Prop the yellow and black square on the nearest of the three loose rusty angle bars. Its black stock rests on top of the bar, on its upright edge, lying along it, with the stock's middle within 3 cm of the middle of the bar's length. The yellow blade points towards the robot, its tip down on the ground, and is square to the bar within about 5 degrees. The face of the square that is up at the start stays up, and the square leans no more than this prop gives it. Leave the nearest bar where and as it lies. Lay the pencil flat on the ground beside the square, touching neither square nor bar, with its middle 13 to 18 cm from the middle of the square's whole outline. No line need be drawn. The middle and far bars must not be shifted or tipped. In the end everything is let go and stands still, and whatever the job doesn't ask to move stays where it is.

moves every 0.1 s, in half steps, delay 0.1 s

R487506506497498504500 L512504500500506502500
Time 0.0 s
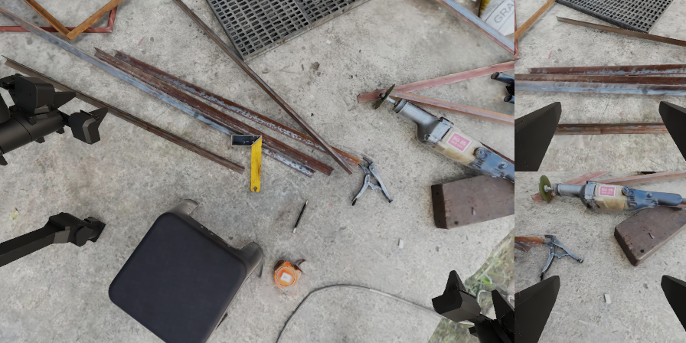C580 R619623213533564569591499458087 L402623315532563570590502457086

R476510510497496508500 L522508500499510504500
R450522522494490513494 L545516500496520510500
R430530528489488516494 L561522500496526511500
R406542539482486521491 L584530498497536516495
R393546542480484523500 L598536499497542520495
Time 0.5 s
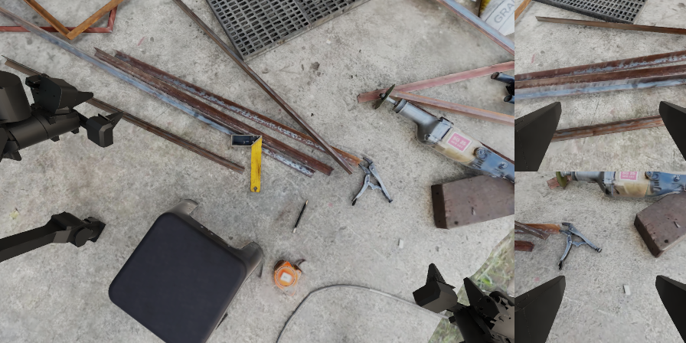C580 R607628217522572566593505464077 L412627315537568564583507444084

R389550546478486523490 L606538498497546520500
R387548545477486518500 L606538498497544520500
R387548545475490516491 L608540498499542520495
R389548546473492514500 L608538500499542518495
R391548546474494510491 L606542500499542518495
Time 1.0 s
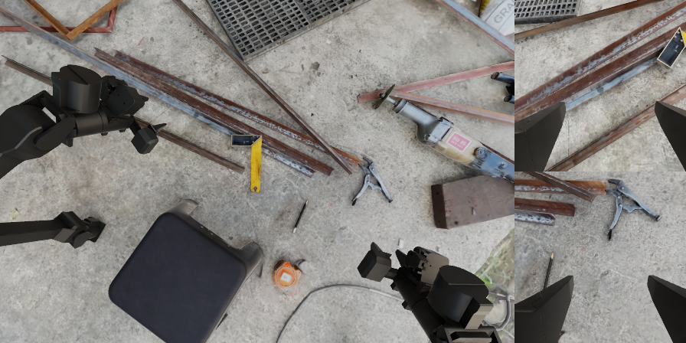C580 R579641228503586551595513472060 L438638314546577546554517418075

R389548546474494508500 L606542498499540518500
R391552544473498505490 L604544500499540518495
R391554544473502503500 L601548501499540518500
R397566541472506499490 L595556502499538516500
R404574538472510497495 L589562503499534516500
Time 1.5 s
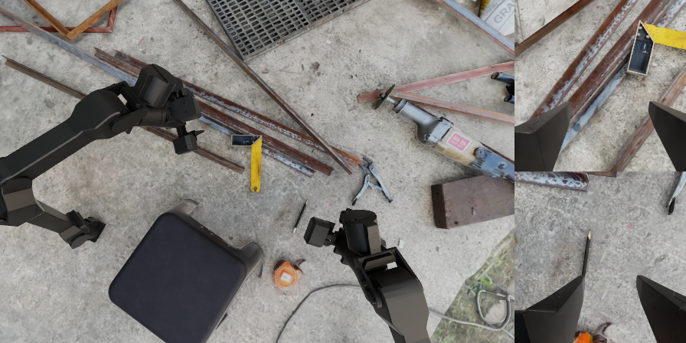C580 R552654239498596529595511471043 L464650314546585528519521404068

R430576530474514496495 L568560504500528512500
R452576522479516494500 L548558504498524510500
R478558512487512496500 L526542504499516508496
R491542505492508497500 L514530502499508504500
R498520502 L506512503
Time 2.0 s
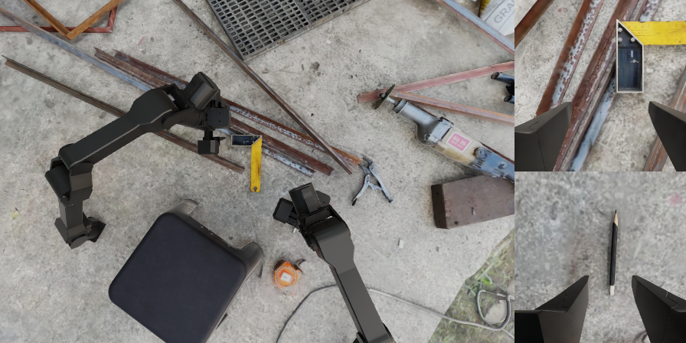C580 R538672245504599511592500460036 L477664315542589517497520402064

R500506502 L504504501
hold
hold
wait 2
R499512494495500503500 L509510493
R500524486491502505500 L520522487500500502500
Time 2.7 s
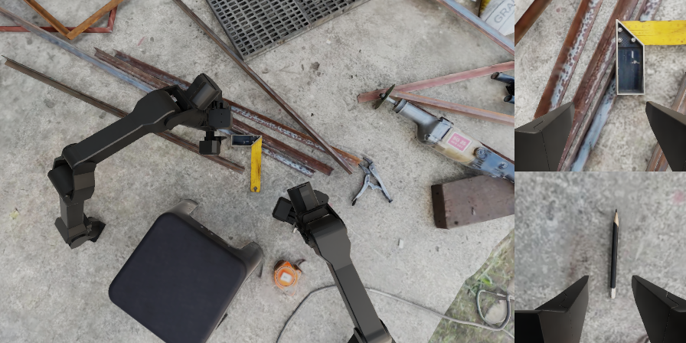C580 R538674245505599510591499459036 L478665315542589517497520402063

R500544478489502506500 L539538474
R499554473487502506500 L550548468497500504500
R497556479489502506500 L549552476
R498552487493502503500 L541554489
R499540496 L526548500
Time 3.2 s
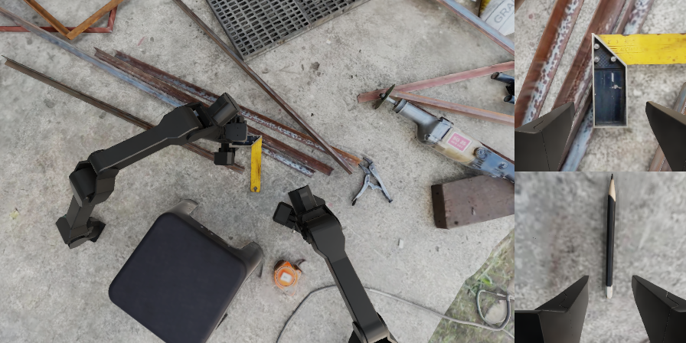C580 R538685239501600500591500458036 L488676309540590515496519402063

R500528500 L522538504
R500522500 L515528507
R500520500 L511522506
R500512500 L506510503
L504502501
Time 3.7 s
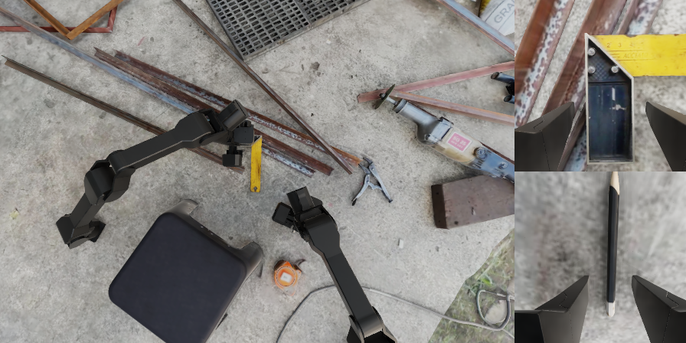C580 R538691239500600500590500457036 L492684310540590516496519402063

hold
hold
hold
hold
hold
R498500498500498500464 L500498502500498500460
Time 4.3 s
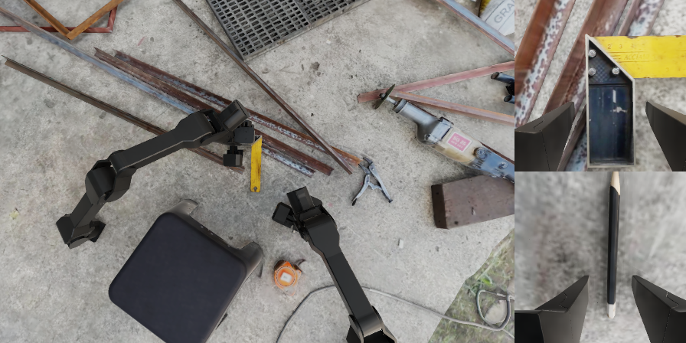C580 R538691239500600500590500457036 L492684310540590516496519402063

R500500498500500500464 L500500500500500500460
R500500500500500502478 L500502498500500500460
R498500502500500502495 L500502498500500500466
L498502500500500500466
L500502500500500500466
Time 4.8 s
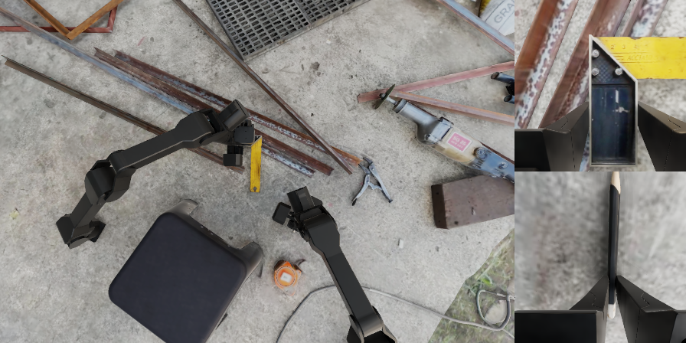C580 R538691239500600500590500457005 L492684310540590517497520402035

R500486498502500498496 L494484497
R500470498505500497496 L490468496
R495446503511498498496 L481438495
R494432509514496500496 L476414496
R480428521525488508496 L451416502502504500490
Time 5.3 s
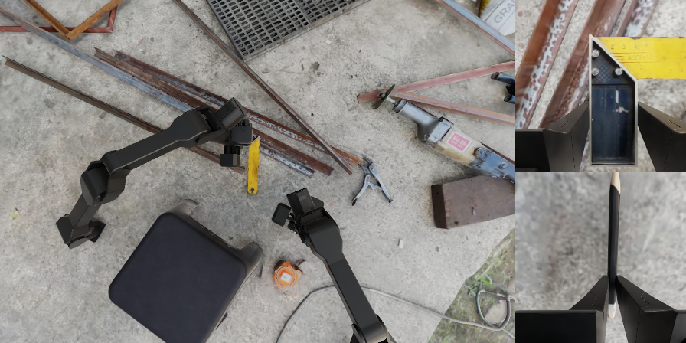C580 R538684240501600505591501458005 L490677309539591516497519402035

R469432529532482514496 L434428507503510505490
R457446535537476519496 L403460520503516509490
R453458539539472521496 L385484529504520511490
R453466539541470521496 L376500535502520511490
R452466540541470519496 L375504533502518511490
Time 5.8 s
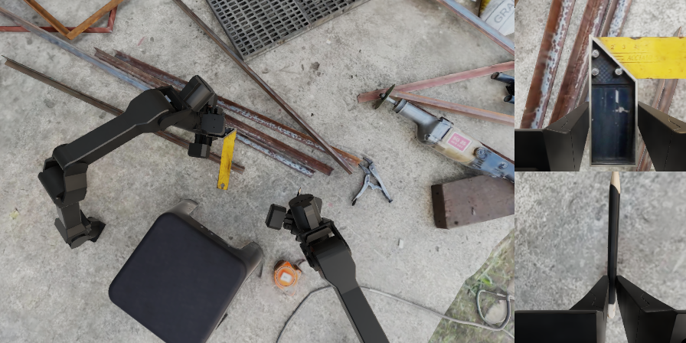C580 R530671247487595529595521476005 L472666312536592513486519403035

R453464539544470518496 L376500533501518508490
R453464539544470516496 L375502533501516508490
R455466539544472514496 L376502533499514504490
R455466539545474512496 L376502533499514504490
R453466537547474512496 L376504533500512502490
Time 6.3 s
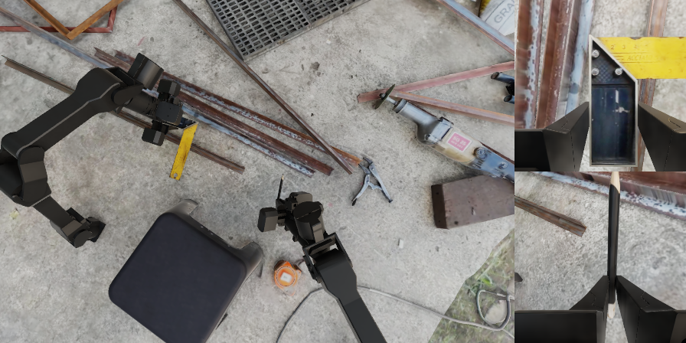C580 R517663258460572556591538515005 L437667321531595506469516406035

R455466535547474510496 L376502533500510500490
R457466535547474508496 L376502533498508498490
R455468535548476506496 L377504531498508498490
R457468535550478505496 L378504534501508496490
R458466533550480505496 L378508534501506496490
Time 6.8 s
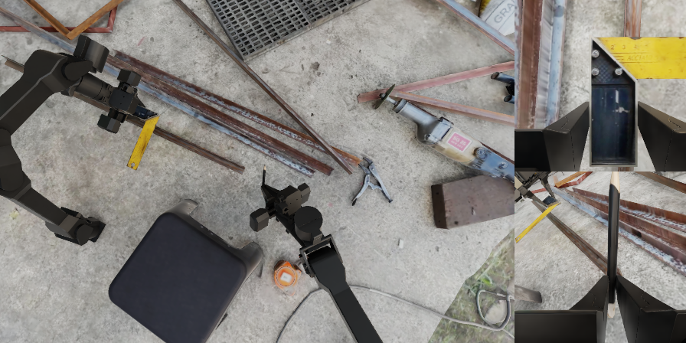C580 R507655266443545568582534546005 L409668329532595501462514409035

R458466533550482503496 L389518533501504494490
R458466533550482503496 L397524533503504494490
R460466532550484503496 L416534530
R462468530548484502496 L428538528
R474478522534490502496 L452532520
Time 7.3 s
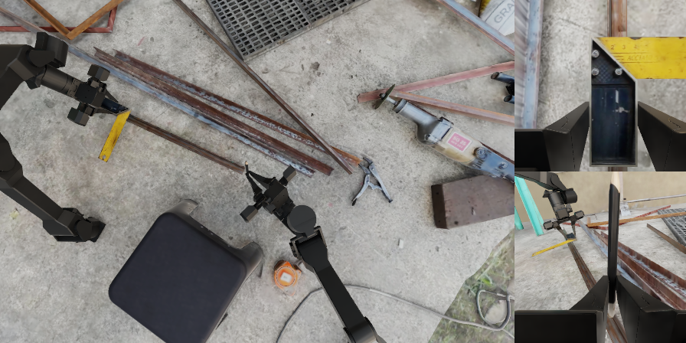C580 R495647276429509570571508570005 L381675337536593499459515410035

R483490513520494499496 L469522515
R493494505508498499496 L488508508
L495500503
hold
L500496502
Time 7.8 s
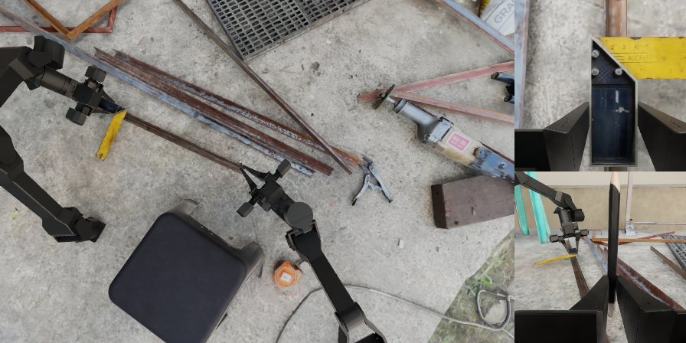C580 R492645279426500568568498574005 L375680339536593499459515410035

L500496502
L500496502
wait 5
L502506500
L500512500502500498490
L502516500502498498490
L502516500
L502514502502498500490
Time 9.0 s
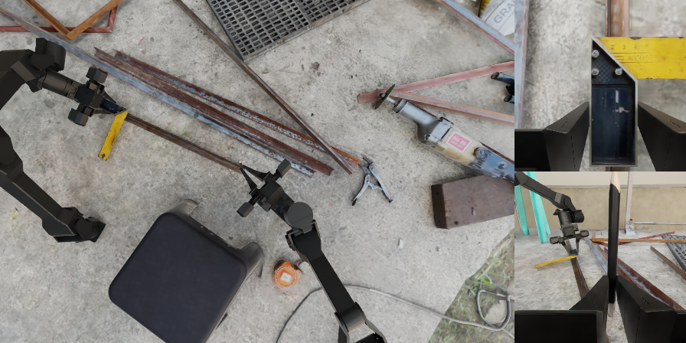C580 R492645279426500568568498574005 L375681340537593501459518410035

L502516500
L500512500502500500524
L500504500502500500524
L500502500500500500524
hold
